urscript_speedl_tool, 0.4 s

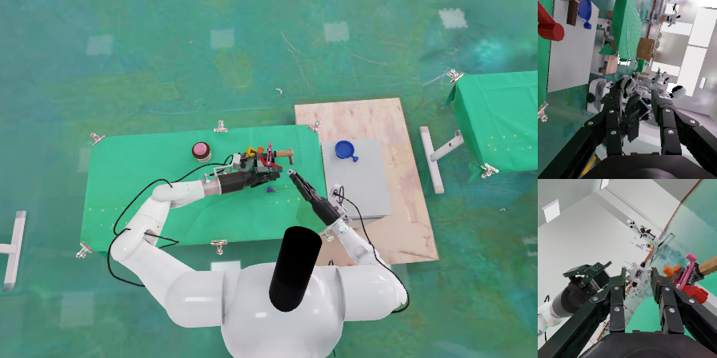R 100 1088 359, -66 -19 73, 31 82 49, 31. L 38 1063 362, 93 24 29, 18 -96 23, 37. Camera 1415, 0 95 30, 100 0 0

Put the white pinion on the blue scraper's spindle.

speedl(in_tool([-0.006, -0.027, 0.011, 0.05, 0.06, 0.01]), a=5) # right
rq_move(255) # right
speedl(in_tool([0.000, 0.000, 0.000, 0.00, 0.00, 0.00]), a=5) # left
rq_move(160) # left
